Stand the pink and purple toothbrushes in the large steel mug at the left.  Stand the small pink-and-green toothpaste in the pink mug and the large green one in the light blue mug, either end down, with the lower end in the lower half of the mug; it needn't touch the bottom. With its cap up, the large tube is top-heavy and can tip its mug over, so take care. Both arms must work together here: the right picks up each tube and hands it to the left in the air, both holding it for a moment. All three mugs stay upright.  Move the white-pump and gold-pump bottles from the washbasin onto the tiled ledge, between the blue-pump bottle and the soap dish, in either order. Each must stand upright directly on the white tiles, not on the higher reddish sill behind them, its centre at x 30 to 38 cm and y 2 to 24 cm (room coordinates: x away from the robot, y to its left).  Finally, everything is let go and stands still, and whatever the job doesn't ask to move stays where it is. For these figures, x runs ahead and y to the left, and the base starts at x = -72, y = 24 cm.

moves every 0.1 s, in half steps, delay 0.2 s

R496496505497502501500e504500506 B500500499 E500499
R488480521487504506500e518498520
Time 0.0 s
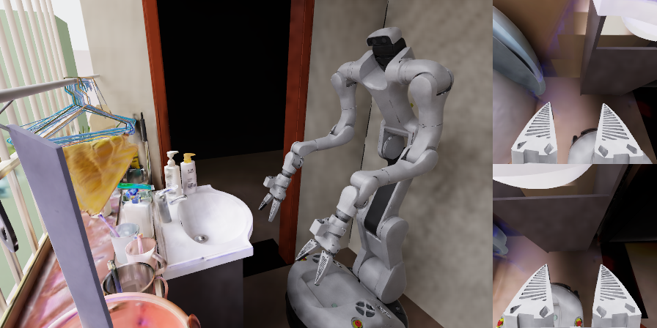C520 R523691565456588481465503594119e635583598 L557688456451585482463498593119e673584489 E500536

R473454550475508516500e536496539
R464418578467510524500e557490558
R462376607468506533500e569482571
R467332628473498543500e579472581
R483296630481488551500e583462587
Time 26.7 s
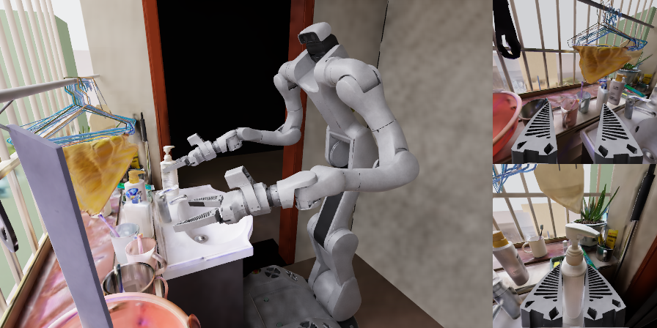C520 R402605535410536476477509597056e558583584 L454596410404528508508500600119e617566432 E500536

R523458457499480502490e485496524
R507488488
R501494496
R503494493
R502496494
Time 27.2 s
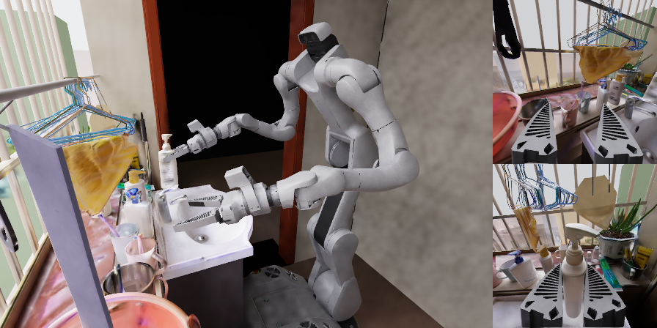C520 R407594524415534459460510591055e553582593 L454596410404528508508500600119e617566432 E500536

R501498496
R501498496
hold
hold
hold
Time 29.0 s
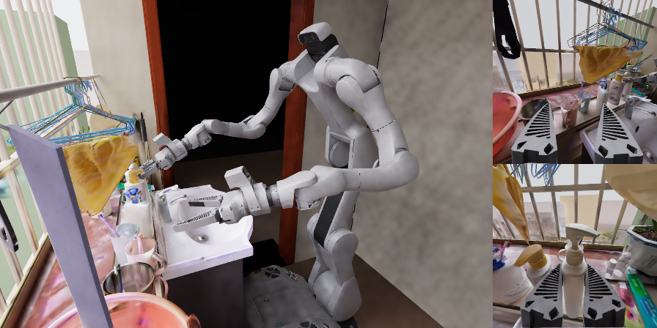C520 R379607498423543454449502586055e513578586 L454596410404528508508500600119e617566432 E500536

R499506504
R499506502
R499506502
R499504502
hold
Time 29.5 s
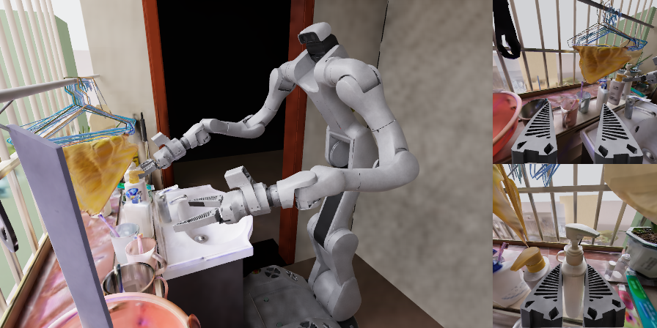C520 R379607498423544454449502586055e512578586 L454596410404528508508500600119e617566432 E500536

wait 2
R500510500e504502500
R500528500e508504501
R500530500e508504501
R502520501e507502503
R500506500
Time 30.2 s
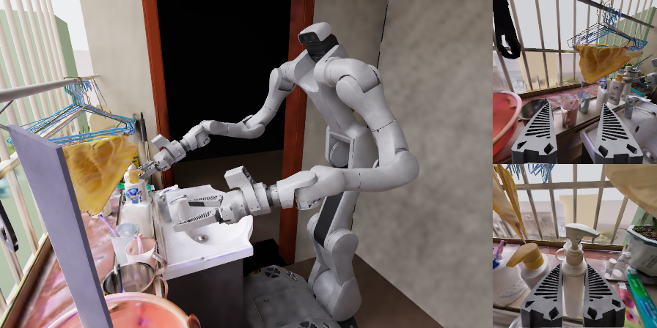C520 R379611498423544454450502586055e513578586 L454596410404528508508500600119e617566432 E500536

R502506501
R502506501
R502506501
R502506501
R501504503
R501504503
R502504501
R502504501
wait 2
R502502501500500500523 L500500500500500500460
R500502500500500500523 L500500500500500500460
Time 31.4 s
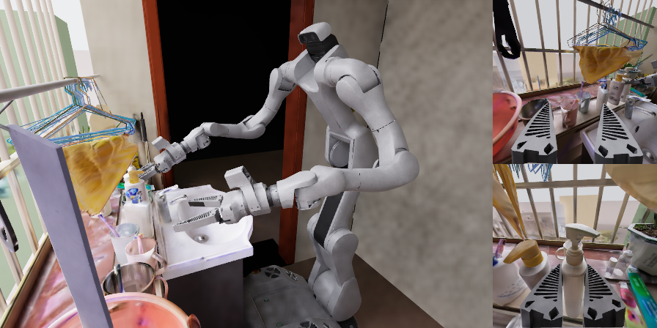C520 R379611498423543454450502586055e513578586 L454596410404528508508500600119e617566432 E500536

R500502500500500500520 L500500500500500500460
L500500500500500500460
L500500500500500500468
L500500500500500500493
hold
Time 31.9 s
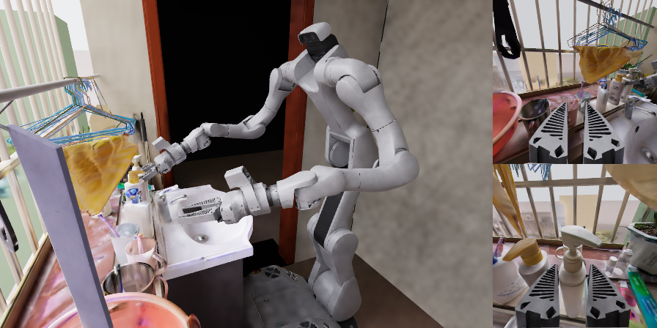C520 R379612499423544454450502586077e514578586 L454596410404528508508500600030e617566432 E500536

hold
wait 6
R507496505e507502505
R528488517498502499500e522506515
R553478535497502497500e544510530
R578472549496502494500e563512543
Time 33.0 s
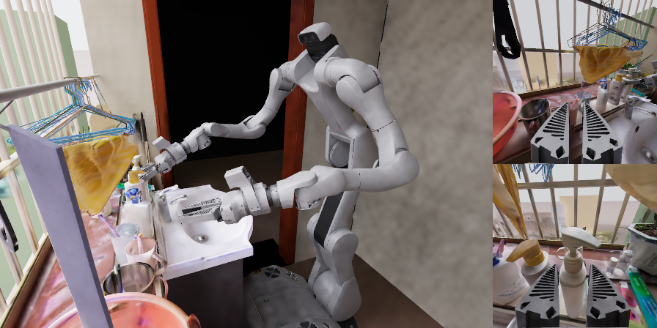C520 R380609499422542454450502586077e517579588 L454596410404528508508500600033e617566432 E500536

R597466556e575508552
R605462557501498496500e580504554
R602464553505498498500e575500552
R589474542506498500500e563496543
R561486525e543496529
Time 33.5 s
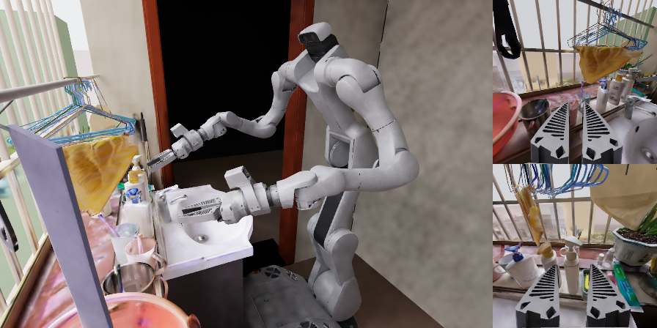C520 R400597512422542454451503587077e530580597 L454596410404528508508500600033e617566432 E500536

R529502513e518498513
R511506506
R503504503
hold
R501502503
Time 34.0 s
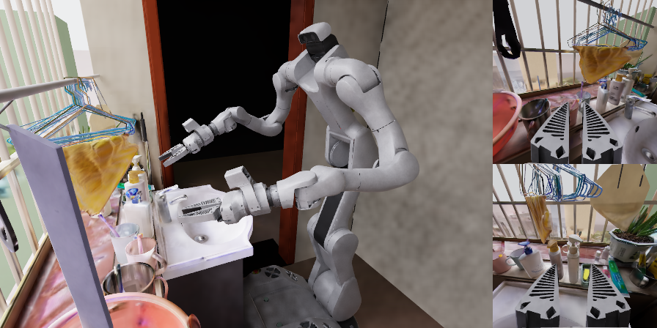C520 R408595515422543454450501586077e537579602 L454596410404528508508500600033e617566432 E500536

hold
hold
hold
R495506502e494500500
R480522507503498497500e482498497
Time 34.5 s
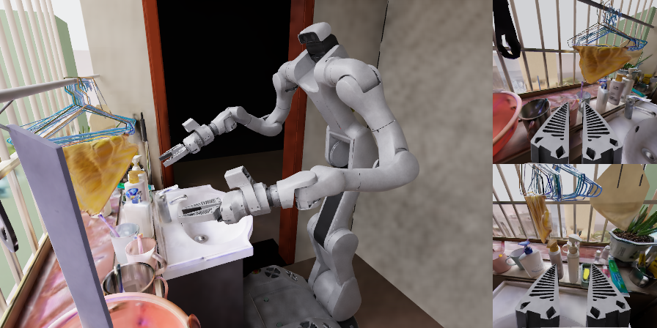C520 R408595516422543454450502587077e535579602 L454596410404528508508500600033e617566432 E500536

R461542513507498492500e462498492
R437556525512500492500e442494489
R423566533512500490500e430490487
R414574547516500487500e422486486
R407572561515502484500e415480483
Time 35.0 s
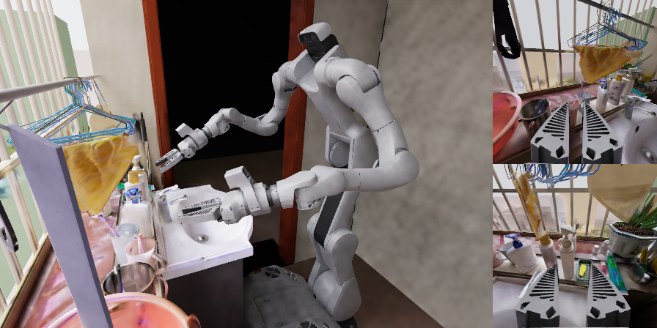C520 R398607520426552456449500586077e527578600 L454596410404528508508500600033e617566432 E500536

R404564573513506483500e412474484
R407554583513508483500e412468484
R414542587511508483500e416464485
R424530589508508484500e421462488
R437520583506510485500e433462490
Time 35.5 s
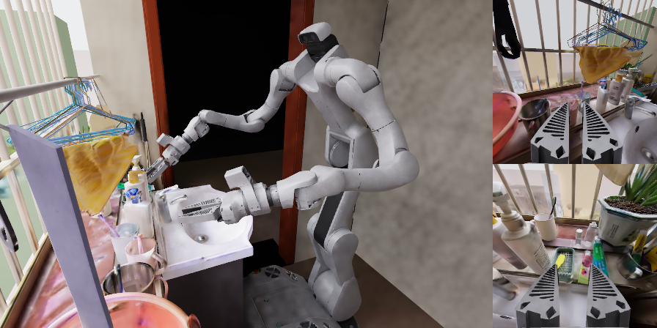C520 R378624538435567465453499588077e509572597 L454596410404528508508500600033e617566432 E500536

R450512571503510486500e444466490
R463506554502508490500e458472493
R477502534502504494500e474482495
R490500515e488492498
R497500503
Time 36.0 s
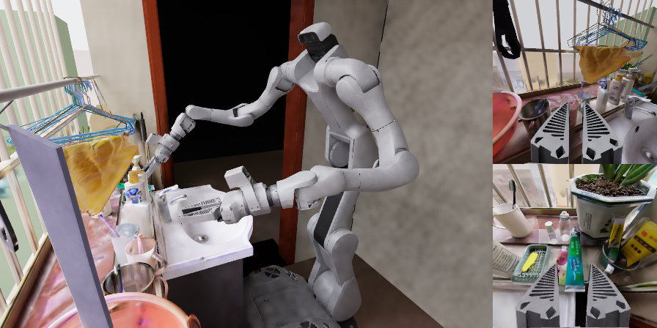C520 R368628553440575471459502591077e497566595 L454596410404528508508500600033e617566432 E500536

hold
hold
hold
hold
hold
L496502499e497502501
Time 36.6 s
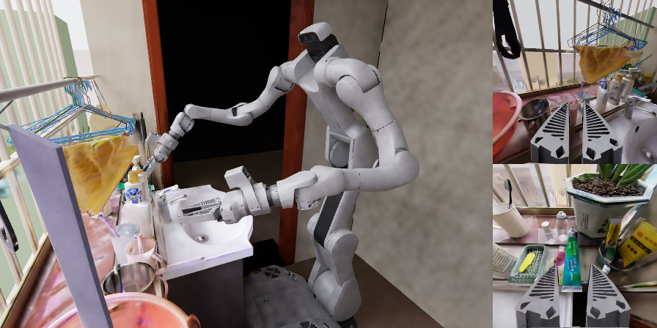C520 R367628554440575472459502591077e496565595 L454596410404528508508500600033e616566431 E500536

L483506500502500505500e485506499
L468512501505502508500e471512493
L452516501508504512500e455516489
L439514503510506514500e439516486
L432516504509506516500e430516482
L428516503506506517500e422514481
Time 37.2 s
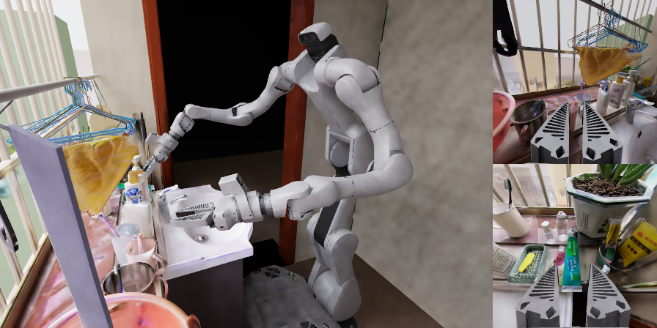C520 R367628554440575472459501591077e496565595 L446601411403521512511495599033e609568430 E500536

L431516502504506517500e416510479
L434514501503506516500e414504478
L441512499501506515500e414500478
L448510497497506514500e415494481
L455506494495504513500e421492483
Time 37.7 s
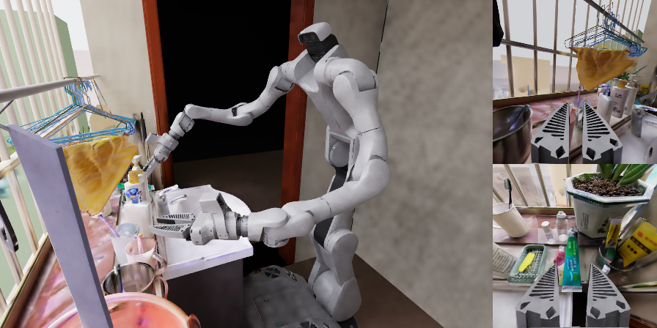C520 R367628554440575472459501591077e496565595 L431607414402508518518493598033e591571426 E500536

L464502493493504512500e431488485
L473500492493504508500e443488487
L479498492493502506500e459490491
L487496495e472492494
L493496497e488496498
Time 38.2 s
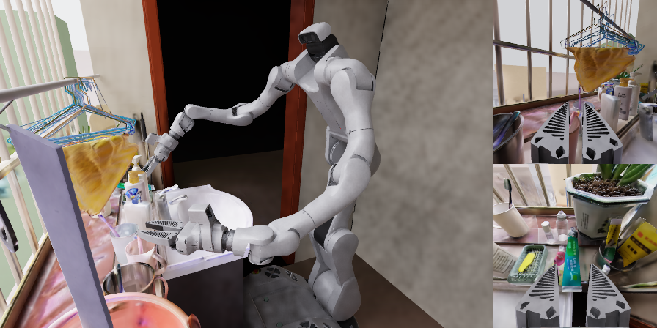C520 R367628554440575472459501591077e496565595 L423610413402502522522500598033e576569423 E500536

L496496499
hold
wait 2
L495508502e485498501
L484526503498500499500e460494500
L477536504496500499500e437490502
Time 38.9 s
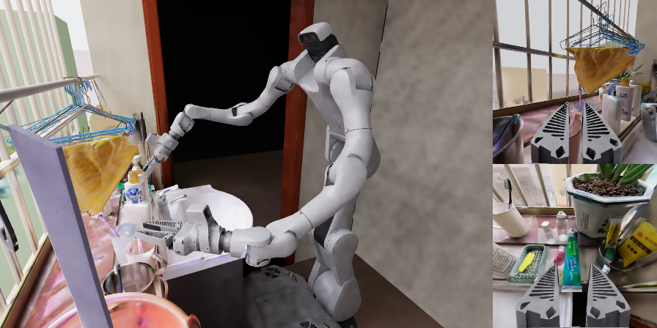C520 R367628554440575472459501591077e496565595 L422610412402501521521500598033e572568422 E500536

L478524500e446488501
L486506497e470494501
L494498498
hold
hold
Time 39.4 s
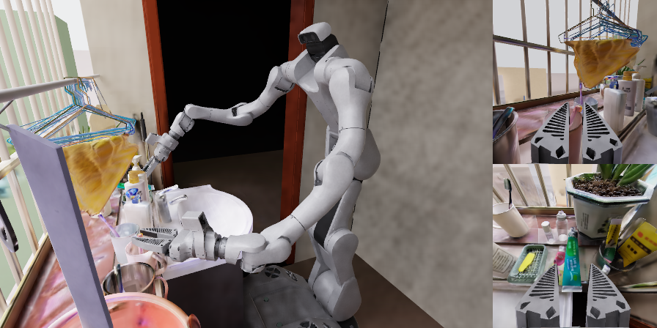C520 R367628554440575472459501591077e496565595 L419615413402502521521502598033e564567422 E500536

hold
R500500500500500500489 L499500502497500501467
R500500500500500500489 L499500502497500501467
R500500500500500500494 L500500500500500500486
L500500500500500500492
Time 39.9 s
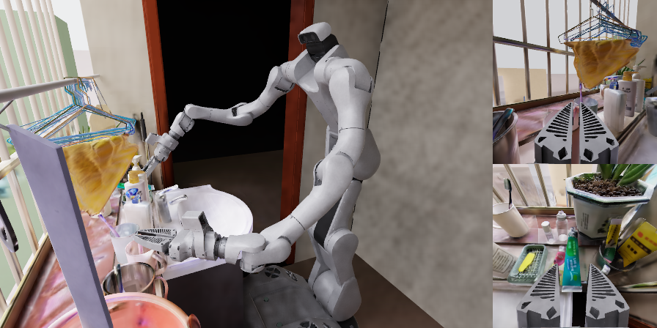C520 R367628554440575472459501591065e496565595 L419615413402501521521503598009e564567423 E500536

L500500500500500500492
L500502500500500500492
hold
hold
hold
hold
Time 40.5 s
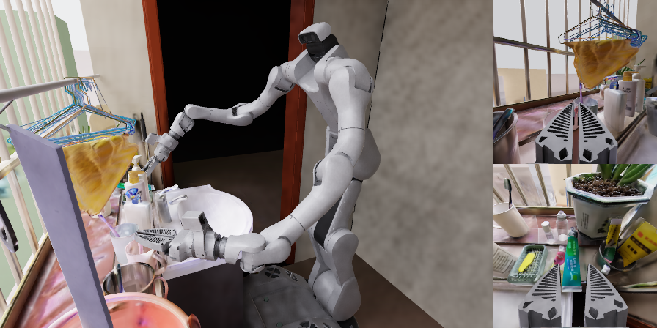C520 R367628554440575472459501591065e496565595 L419615413402501521521502598009e564567423 E500536

L498496499e504502500
L494484500502500501492e513502499
L491466501504500501492e527504497
L491450501504500500492e537506497
L493438497504500500492e546506496
L498430499e548506497
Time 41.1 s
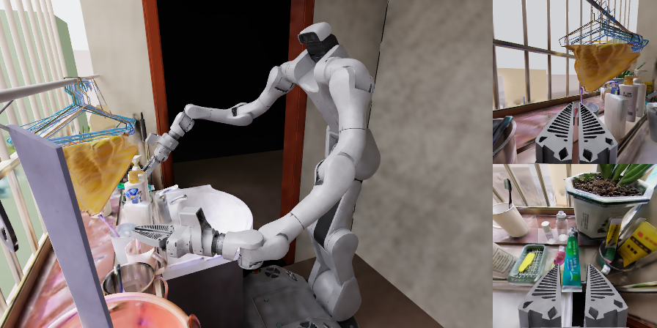C520 R367628554440575472459501591065e496565595 L417608413402500521521500598009e568567422 E500536

L504426500e550504497
L510424502e550504497
L514430503496502499492e545502500
L516440504494502498492e539500500
L516456504494500498492e532500499
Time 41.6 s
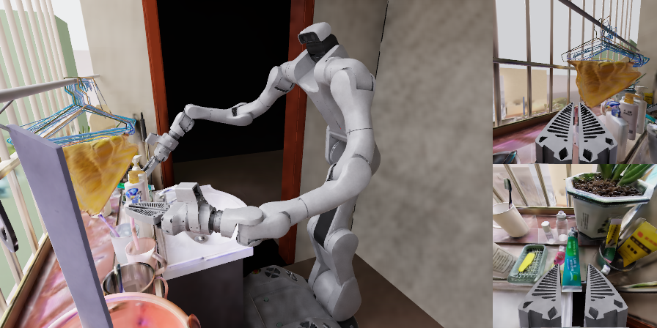C520 R367628554440575472459501591065e496565595 L417588412402500521521500598009e578568422 E500536

L512476502e522500500
L506494502e511500500
hold
hold
hold
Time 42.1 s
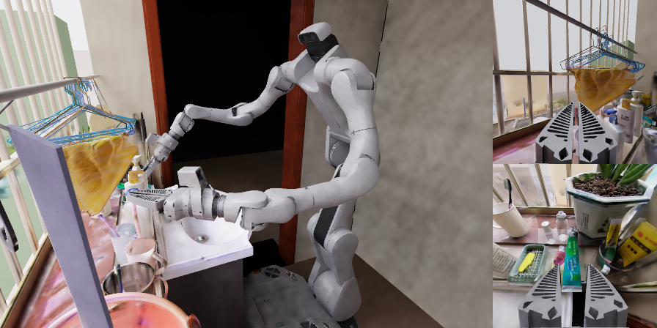C520 R367628554440575472459501591065e496565595 L419582412402501521521502598009e583568421 E500536

hold
L502504484492500499492e498494493
L506510449476500502492e489484479
L512516411459502502492e478470466
L520522394449504500492e472462460
L526522403453504499492e475462463
L523514434468504499492e485472473
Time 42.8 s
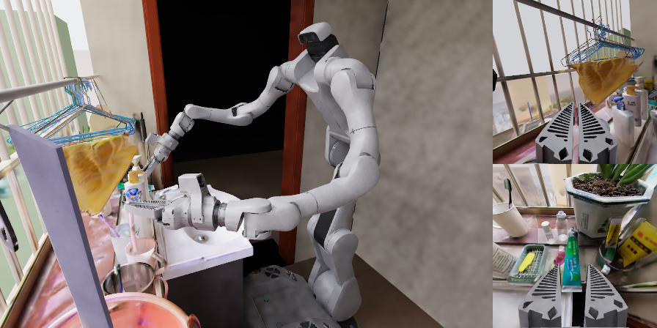C520 R367628554440575472459501591065e496565595 L422587399403507522523526594009e581564417 E500536

L511502470485502499492e492486486
L502496490
L499496497
L498496499
hold
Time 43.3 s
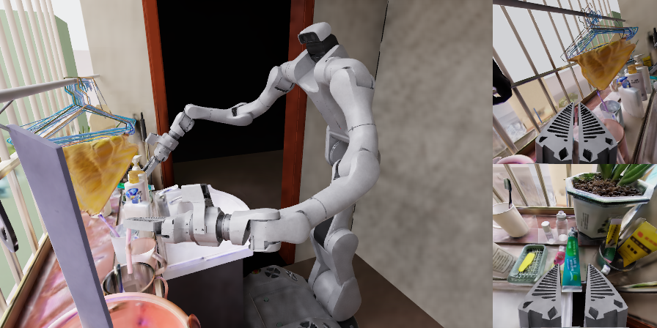C520 R367628554440575472459501591065e496565595 L425589391403511523525538589008e578560413 E500536

hold
L499502497504500501493e496500500
L500518489514496503493e487506506
L498536482526490505493e476512512
L500554478534486506493e466516517
L502562473538484506493e459516519
L504566472538482506493e456514520
L506564479534482506493e458512521
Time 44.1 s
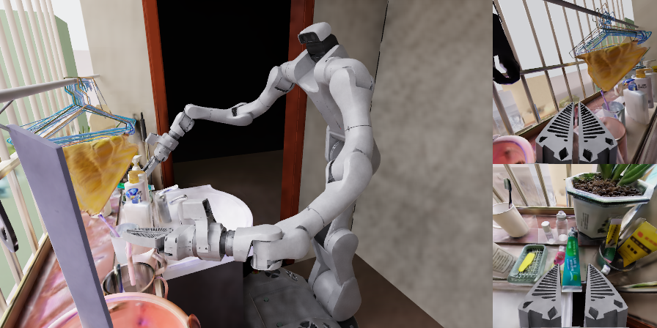C520 R367628554440575472459501591065e496565595 L426599385401504515516520597008e573562415 E500536

L508554486526484504493e466508517
L505534493516490502493e479506511
L502514494506496500493e490502505
hold
hold
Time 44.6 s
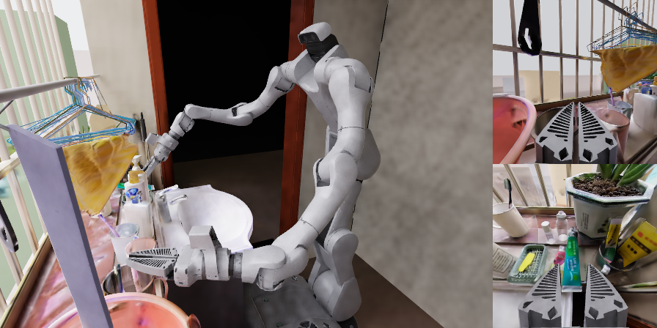C520 R367628554440575472459501591065e496565595 L428610381400499505505501600008e566564419 E500536

hold
hold
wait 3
L500500500502500501527
L500500500502500501527
L501498498500498500521
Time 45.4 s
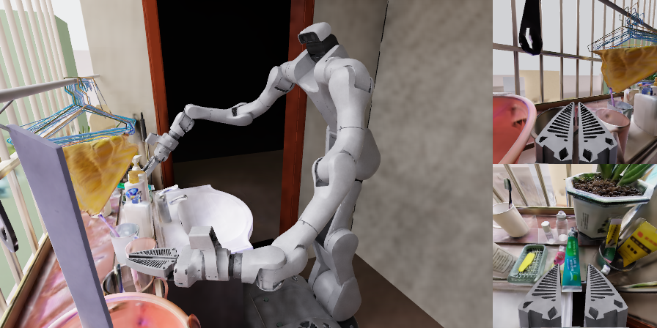C520 R367628554440575472459501591065e496565595 L427610382400499505505501600012e566564419 E500536

hold
Le496500500
Le492498499
L500500496
hold
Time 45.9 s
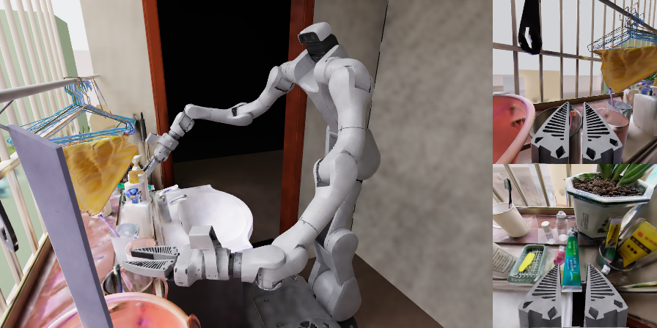C520 R367628554440575472459501591065e496565595 L428610382400499505505501600033e566564419 E500536

hold
hold
hold
hold
hold
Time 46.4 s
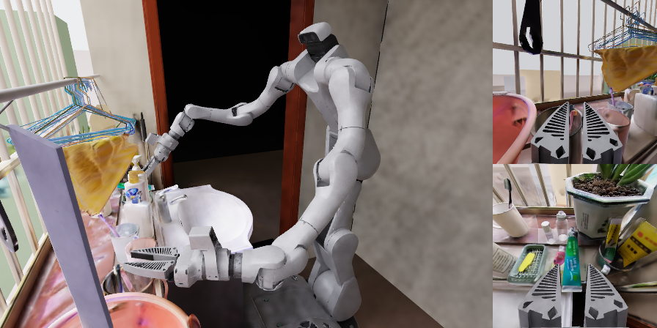C520 R367628554440575472459501591065e496565595 L427610381400499504504501600033e566564419 E500536

hold
L496496499e492498499
L486490497502500501500e494496498
L472478496504500500500e497496497
L456476503508500495500e502496494
L445468509507502492500e507494492
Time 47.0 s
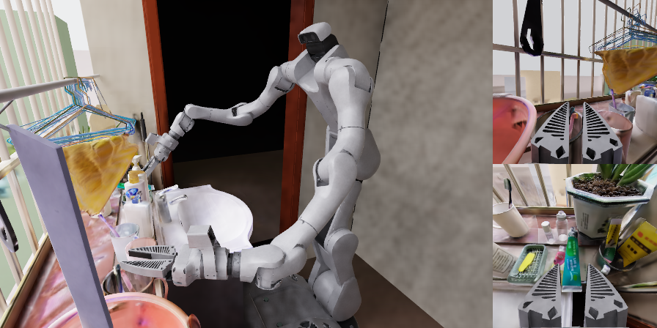C520 R367628554440575472459501591065e496565595 L425608380400499504504499600033e566563418 E500536

L443468515508502490500e508494490
L441468527507502488500e508492490
L441466544506504485500e509492488
L448470558504504482500e511492489
L458478572501504479500e511492489
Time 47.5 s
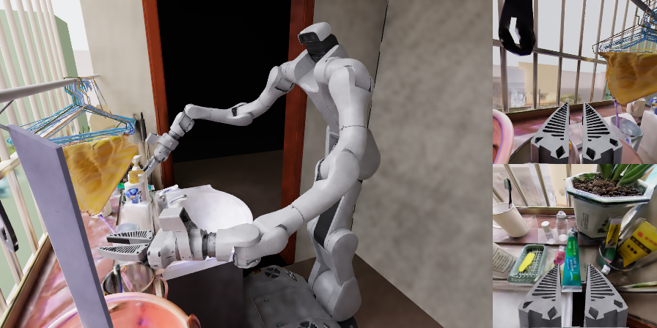C520 R367628554440575472459501591065e496565595 L409598387401509505505492600033e567561416 E500536

L469486582498506476500e511490489
L484492588497508475500e509490488
L497498588492506476500e508492490
L508502586489506477500e510492491
L519506580489506479500e507492492
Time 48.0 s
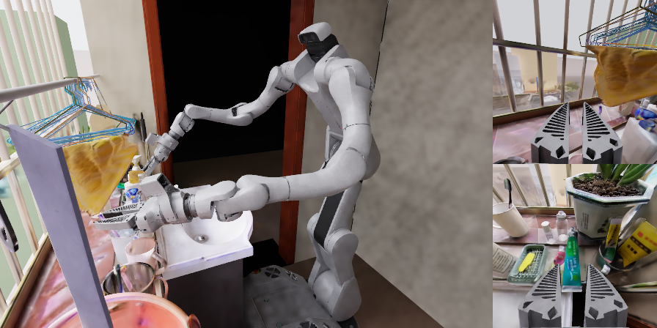C520 R367628554440575472459501591065e496565595 L403594405404526508507494600033e569559414 E500536

L526508567488506481500e507494492
L526510555489506485500e507494494
L522510538490504488500e504496495
L516510521495502492500e503498497
L509506510e503500499
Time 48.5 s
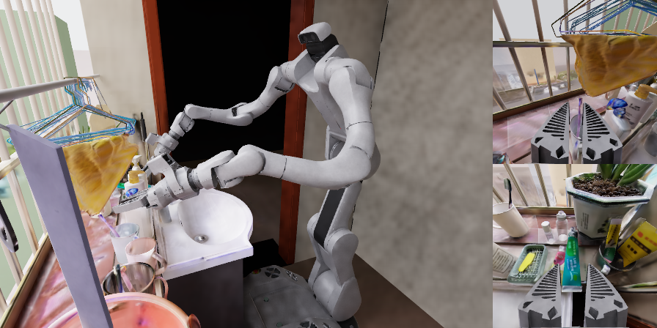C520 R367628554440575472459501591065e496565595 L407595421409540509511502599033e570558412 E500536

L504504501
L502506501
L503506499
L503506499
L503506499
L503504499
hold
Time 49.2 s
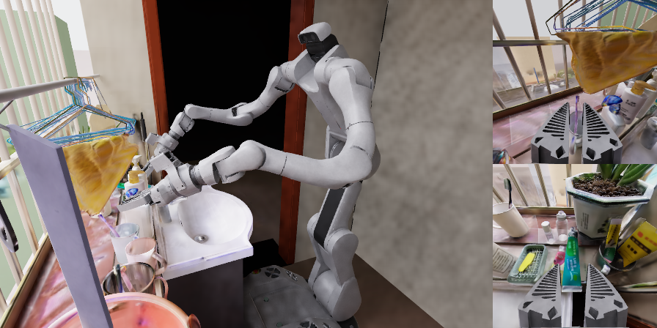C520 R367628554440575472459501591065e496565595 L408596422410542509512503599033e571558412 E500536

hold
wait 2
L489506500e489500502
L461522500502498501500e464498506
L430538504504498501500e432494511
L408538502e411486516
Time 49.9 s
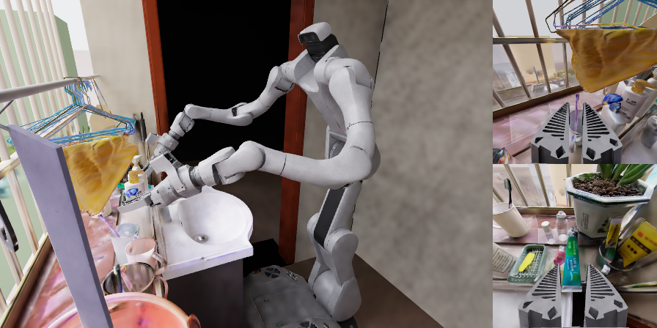C520 R367628554440575472459501591065e496565595 L406599423410543510512501599033e567557413 E500536

L405532503e404480517
L418520501495500502500e415476517
L443504498e442480512
L469492497e470488506
L488492498
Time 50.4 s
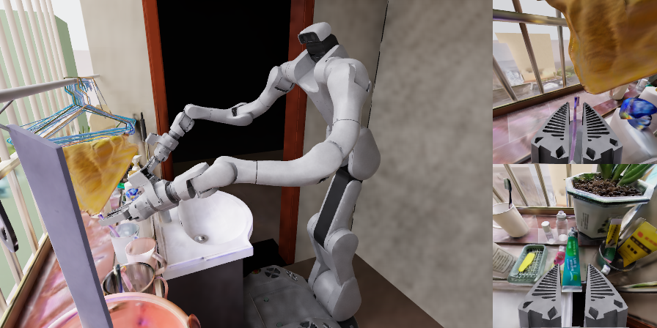C520 R367628554440575472459501591065e496565595 L389609424410543509511501599033e551554415 E500536

L496496500
hold
hold
hold
hold
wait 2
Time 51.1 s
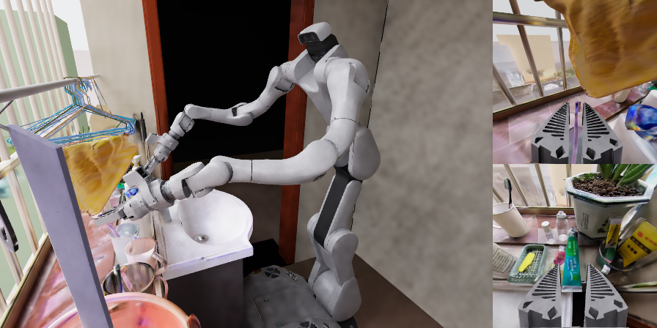C520 R367628554440575472459501591065e496565595 L387608424410542509511502599033e549553416 E500536

L500500500500500500467
L500500500500500500467
L500500500500500500486
L500500500500500500493
L500500500500500500493
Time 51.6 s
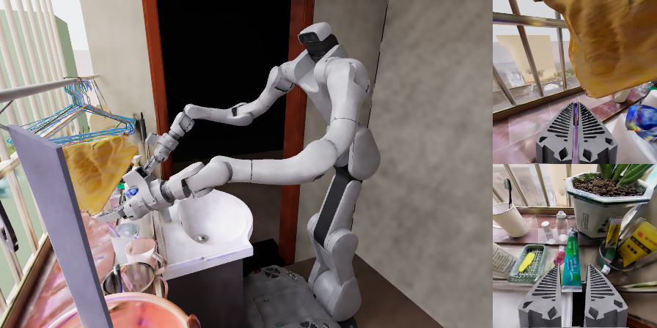C520 R367628554440575472459501591065e496565595 L387608424410542509511502599008e548553416 E500536

L500500500500500500493
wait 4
L496482499e499496497
L493432497e500488489
L493372495502498501493e501478481
L503342499e502474477
L514356503e503476480
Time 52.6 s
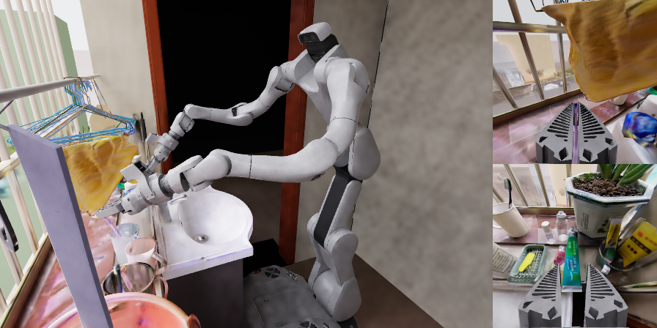C520 R367628554440575472459501591065e496565595 L386596424410543509510502599008e549552415 E500536

L516402504497502501493e503482486
L507458503e500492494
L502490501
hold
hold
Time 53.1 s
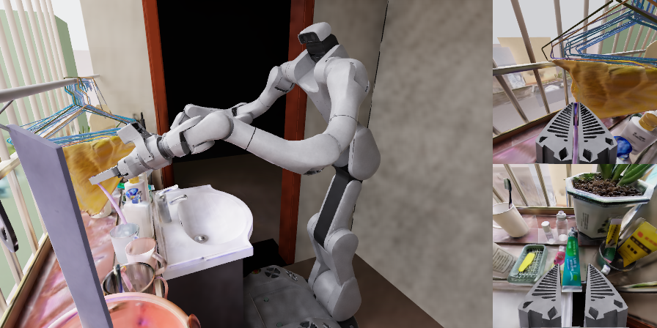C520 R367628554440575472459501591065e496565595 L388576424410542509511503599008e550548411 E500536

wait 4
L500496494e503502499
L500486472502498507493e513508500
L499478440500496517493e528520500
L506482415497496525493e544532504
L524488396493496525493e554538505
L545498391486498525493e564540507
